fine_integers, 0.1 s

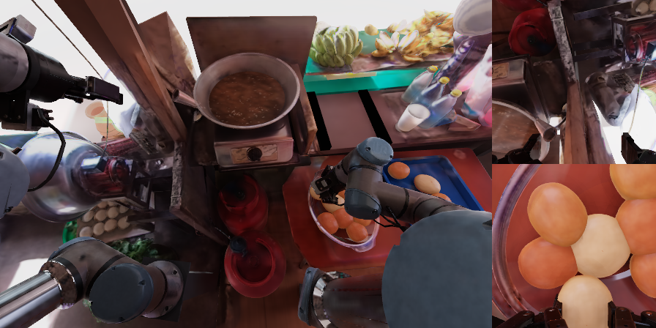R 367 -209 85, 0 18 -98, -100 1 1, 45. L 374 371 513, 49 1 -87, -1 100 1, 87. Camera 73 2 843, 45 9 -89, 11 -99 -5
36703,-20931,8469,-21173,21397,1988,4496,37423,37124,51333,-66,26242,138,8745

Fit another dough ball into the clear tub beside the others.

36716,-21031,6299,-21169,21404,1968,4503,37422,37124,51336,-67,26241,138,8760
